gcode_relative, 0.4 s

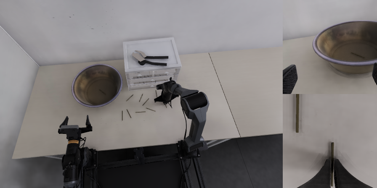R 307 -215 13, -2 0 -100, 16 -99 -1, 3. L 182 307 191, 98 5 -20, 2 -99 -15, 99. Camera -115 -32 988, 46 -2 -89, -9 -100 -2

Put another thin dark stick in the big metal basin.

T1 G91 G1 X3.5 Y21.3 Z34.1 A1.4 B-1.5 C0.2 S0.0
